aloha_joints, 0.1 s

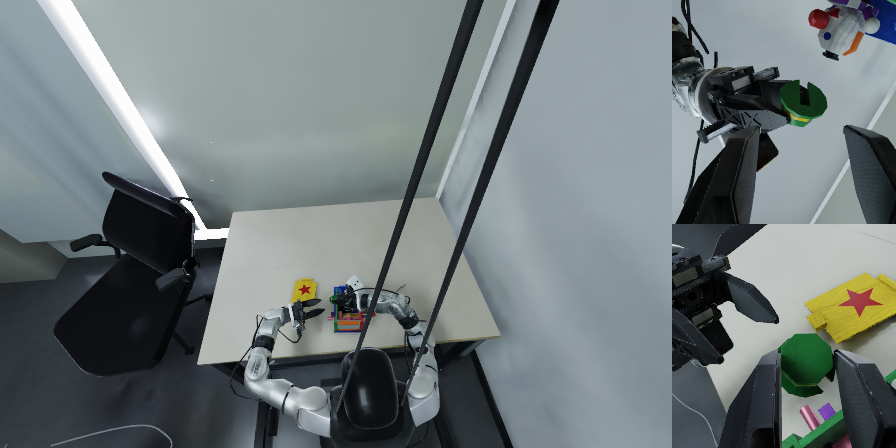R joints -65 -29 20 4 83 63 -4, 338 53 190, 37 83 -41, 77 -53 -36, 23. L joints -65 74 -70 21 86 -4 69, 325 114 177, 23 -97 -6, 91 24 -34, 41. Camera -77 75 1094, 65 -4 -76, -9 -100 -2
[-1.137, 1.296, -1.219, 0.363, 1.509, -0.065, 1.207, 0.49, -1.139, -0.500, 0.347, 0.067, 1.446, 1.093, -0.076, 0.27]

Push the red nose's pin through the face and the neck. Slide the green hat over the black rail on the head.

[-1.276, 1.256, -1.263, 0.443, 1.451, -0.395, 1.110, 0.48, -1.264, -0.526, 0.418, 0.133, 1.386, 1.174, -0.078, 0.21]
